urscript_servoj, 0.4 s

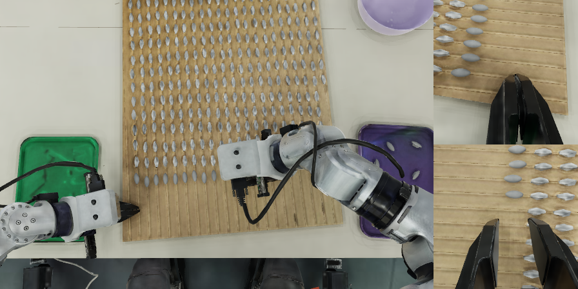R joints -63 -49 61 -7 25 33 54, 258 -27 32, -9 56 -82, 99 16 1, 26. L joints -51 90 -93 -13 -46 -20 -27, 196 137 16, 16 -75 -64, -98 -19 -2, 0. Camera 146 12 721, 22 -1 -98, 2 -100 1
servoj([-1.0933, -0.8476, 1.0585, -0.1141, 0.4338, 0.5740, 0.9512]) # right
rq_move(173) # right
servoj([-0.8901, 1.5744, -1.6208, -0.2243, -0.7989, -0.3447, -0.4750]) # left
rq_move(255) # left

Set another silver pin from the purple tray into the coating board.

servoj([-1.1792, -0.9699, 1.1279, -0.0467, 0.3183, 0.4314, 1.1341]) # right
rq_move(175) # right
servoj([-0.8864, 1.5691, -1.6309, -0.2215, -0.7902, -0.3178, -0.4763]) # left
